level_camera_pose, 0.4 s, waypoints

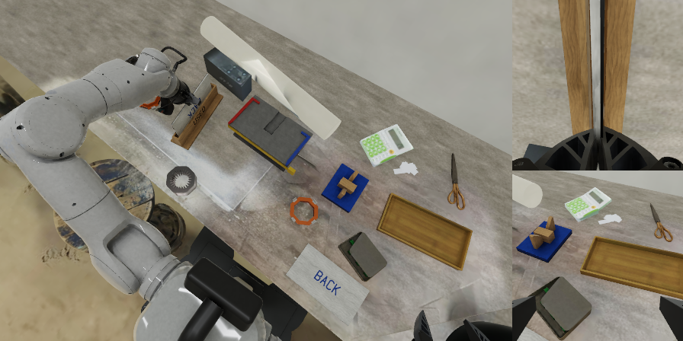R 396 667 -103, 16 59 79, 98 -1 -20, 89. L -228 829 558, 16 94 30, -89 0 46, 5. Camera 954, 0 94 34, 100 0 0
R599667224516559579598499480089 L443707389516594530411500546005

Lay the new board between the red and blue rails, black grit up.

L443706389516594530411500546024
